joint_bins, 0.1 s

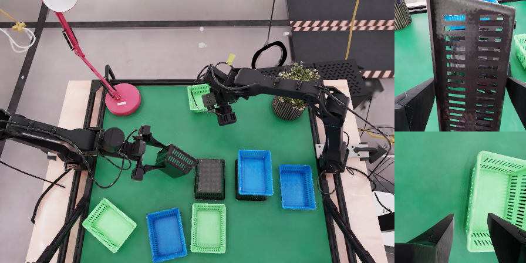R joints -23 113 94 -48 3 -41, 194 -37 129, 20 33 -92, 92 26 29, 30. L joints -3 56 20 9 -1 5, -18 140 156, -3 -90 -44, -99 7 -8, 63. Camera -310 -11 1049, 40 4 -92, 2 -100 -3

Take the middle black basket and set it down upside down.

127 131 131 125 130 131 102 124 127 127 124 124 94 161
